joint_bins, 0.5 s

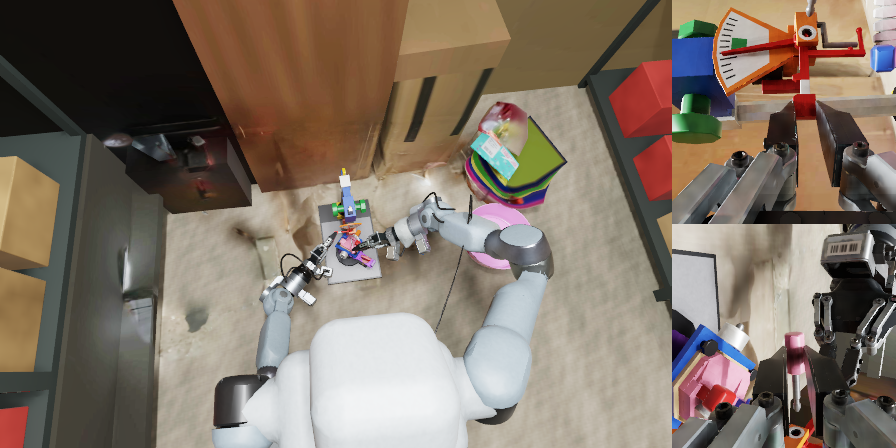R joints -3 55 -83 57 -67 39 45, 422 -47 181, -11 87 -47, -8 47 88, 11. L joints -113 85 155 -63 112 -30 -40, 480 16 185, 73 -69 -1, 2 4 -100, 13. Camera 51 38 1493, 34 -2 -94, -11 -99 -1

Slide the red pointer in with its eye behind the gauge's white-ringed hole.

128 128 128 128 128 128 128 0 126 127 130 135 130 133 119 0
